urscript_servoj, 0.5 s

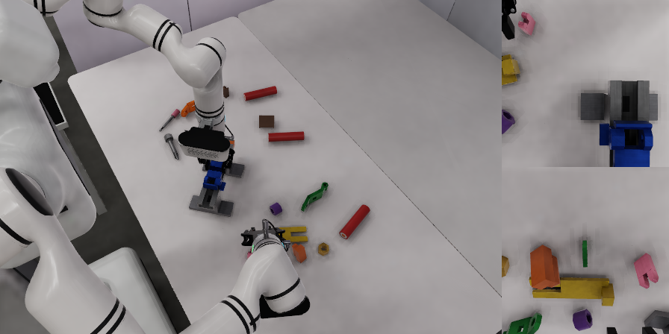R joints 14 89 -107 -78 -95 -58 -67, 350 -182 83, 28 57 -77, -90 43 0, 28. L joints -86 -109 146 43 96 72 -104, 346 17 86, -1 0 -100, -73 68 1, 34. Camera 115 -540 935, 29 50 -82, 86 -51 0
servoj([0.2514, 1.5473, -1.8640, -1.3558, -1.6573, -1.0073, -1.1627]) # right
rq_move(143) # right
servoj([-1.4924, -1.9048, 2.5404, 0.7592, 1.6681, 1.2648, -1.8120]) # left
rq_move(118) # left

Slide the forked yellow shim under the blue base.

servoj([0.2635, 1.5324, -1.8686, -1.3649, -1.6990, -0.9964, -1.0796]) # right
rq_move(148) # right
rq_move(169) # left
